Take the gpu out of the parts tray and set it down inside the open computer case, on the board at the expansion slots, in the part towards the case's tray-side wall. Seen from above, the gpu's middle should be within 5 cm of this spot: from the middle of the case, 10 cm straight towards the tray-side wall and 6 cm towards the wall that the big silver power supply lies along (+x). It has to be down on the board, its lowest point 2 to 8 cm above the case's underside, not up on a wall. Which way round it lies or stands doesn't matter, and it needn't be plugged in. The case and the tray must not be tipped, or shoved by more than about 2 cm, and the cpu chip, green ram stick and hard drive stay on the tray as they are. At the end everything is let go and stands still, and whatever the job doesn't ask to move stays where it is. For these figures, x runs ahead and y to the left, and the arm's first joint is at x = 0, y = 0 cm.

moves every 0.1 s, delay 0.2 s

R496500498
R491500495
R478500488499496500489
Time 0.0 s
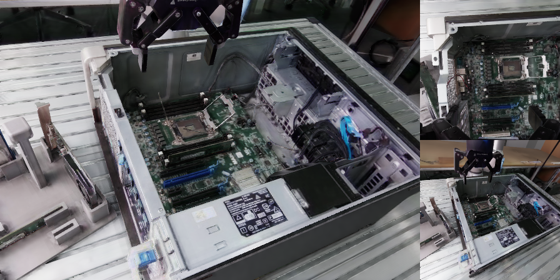C548 R499569341498600507594500533090

R469500482499493499489
R456503475497486499466
R449505470496481498477
R444509468495478498472
R444512468496479498488
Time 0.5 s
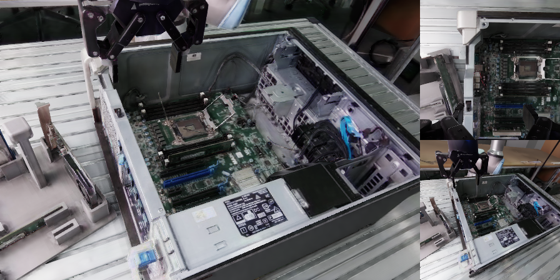C548 R489570335498600506592499540079

R453517474498486499494
R461519478499492499500
R477517487
R485512491
R495506496
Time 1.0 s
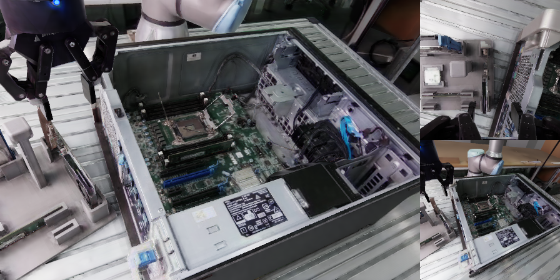C548 R466576324500600501577500563050

R497503498
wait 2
R499505498
R499511497
R500527496504501495500
R501539496508501491500
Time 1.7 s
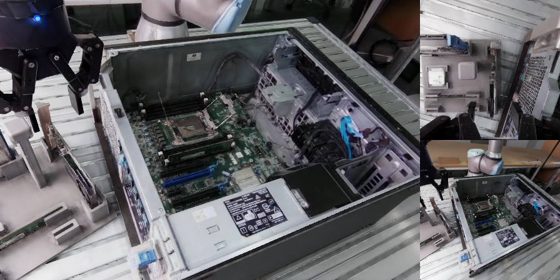C548 R462579321500600500577500564051

R500548496508501491500
R500548497505501494500
R500540499502501497500
R500531501
R500522501
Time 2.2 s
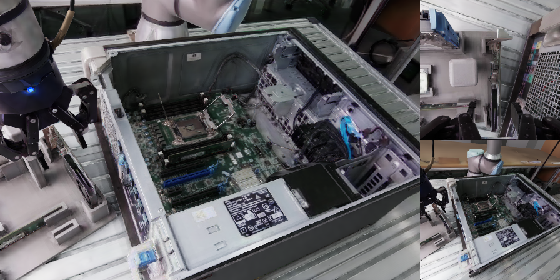C548 R462598319510599508577487562051

R500520501
R501517500
R501515501
R501509501500500500460
R501505501500500500460
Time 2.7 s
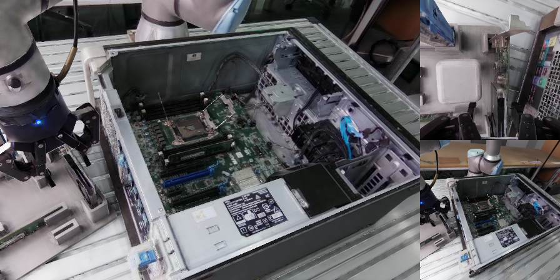C548 R462607319511599509577486562051

R500501500500500500460
R500501500500500500468
R500501500500500500484
R500501500500500500485
R500501500500500500485
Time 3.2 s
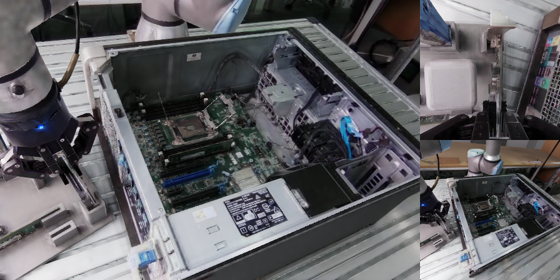C548 R462609320511599508577486562016

hold
R500495500
R500489500
R500473500
R500461500
R501443500
R502433500
R506424500
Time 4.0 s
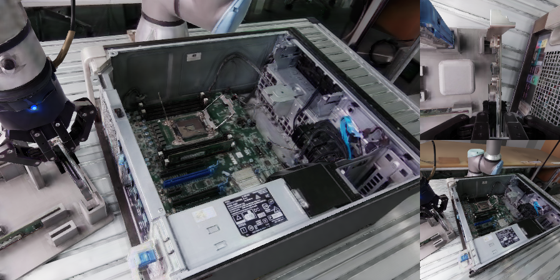C548 R462599320511599509577486562016

R510424500
R520427501
R527429502
R543443504500498501490
R553453505500495501490
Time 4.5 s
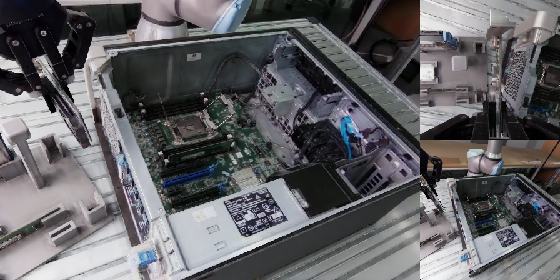C548 R466567320511599509577486562016

R566476507498484500490
R570488507497475500490
R573507508496463500490
R570514507496458501490
R561529507495454500490
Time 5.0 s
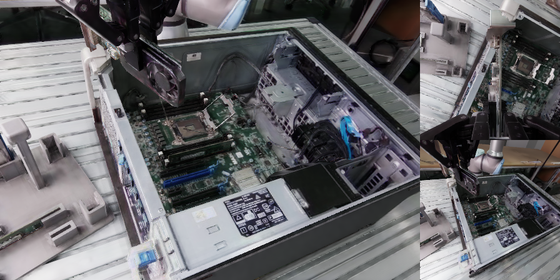C548 R493553321509599509562487577016

R553537506495454500490
R538554505495455500490
R528563503495456500490
R512572502496463500490
R504573501497469500490
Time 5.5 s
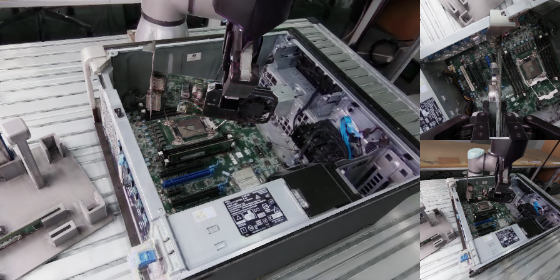C548 R517569323503600505497495600016

R497565501499483501490
R497556500499492500490
R497536500
R498525501
R499510500
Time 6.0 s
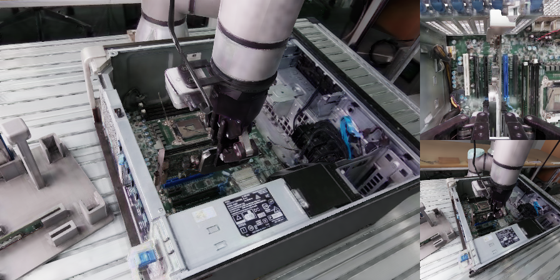C548 R518596323502600503464498593016

R500506501
hold
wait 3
R503504501
R506508503
R505511503
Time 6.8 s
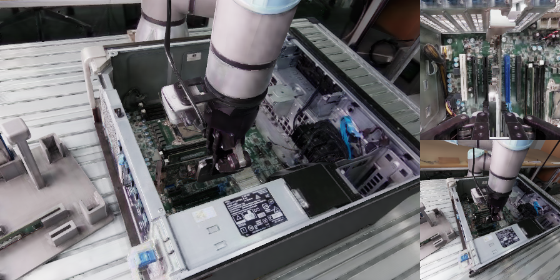C548 R518602323502600502463499593016

R503512502
R500510500
R500508500
R500505500
R500504500
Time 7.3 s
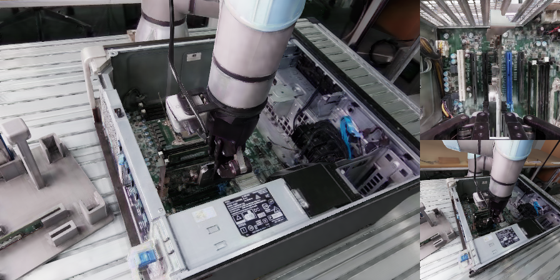C548 R519606324502600502463499593016

hold
hold
hold
hold
R500500500500500501526
R500499500500500501526
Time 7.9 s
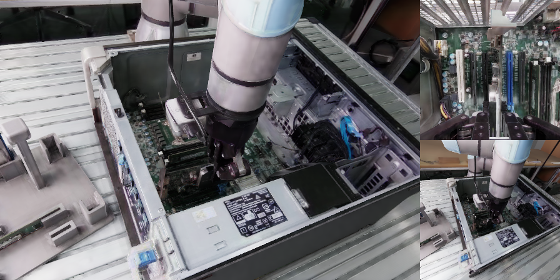C548 R519608324502600502463499593016

R500499500501500500526
R500499500500500500516
R501493499
R500488500
R500473500
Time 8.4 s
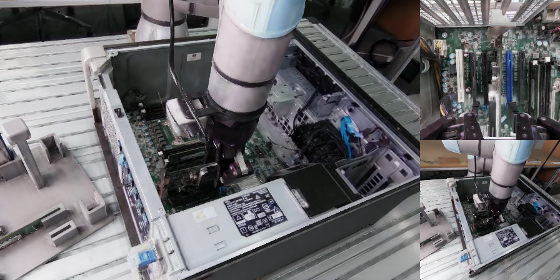C548 R519607324502600503463498593041

R500463500
R500446499500500500540
R500438499500501500540
R500438499500501500540
R500446499500500500535
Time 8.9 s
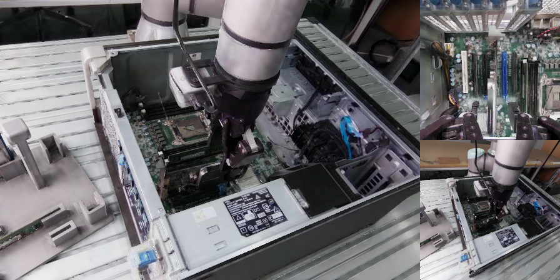C548 R520593324501600503463498593049

R500463500500500500522
R500474500499500500509
R500489500
R500493499
hold
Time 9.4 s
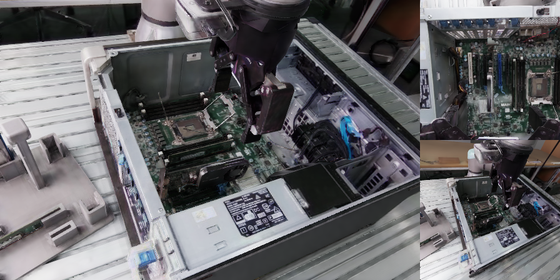C548 R520574324501600503464498593091

hold
hold
hold
hold
hold
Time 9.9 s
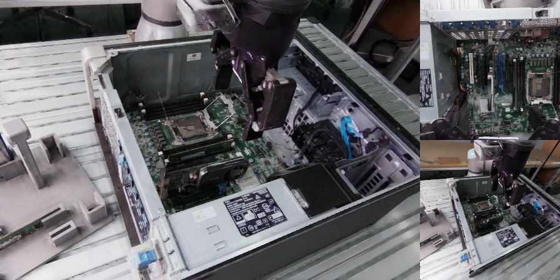C548 R520574324501600502464498593091

hold
hold
hold
hold
hold
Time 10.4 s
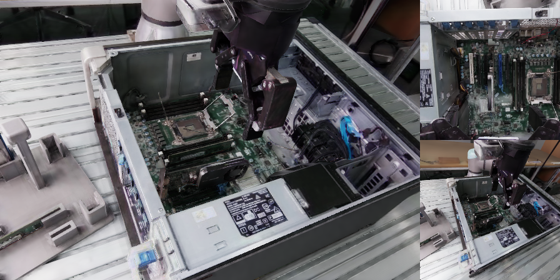C548 R520573324501600502464498593091

hold
hold
hold
hold
hold
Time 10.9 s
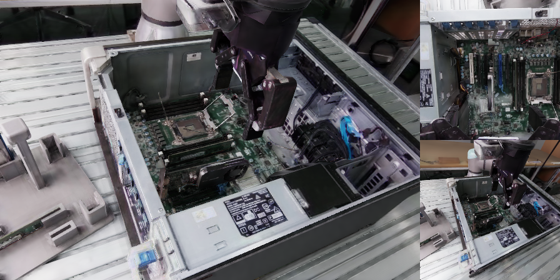C548 R520573324501600502464498593091

done
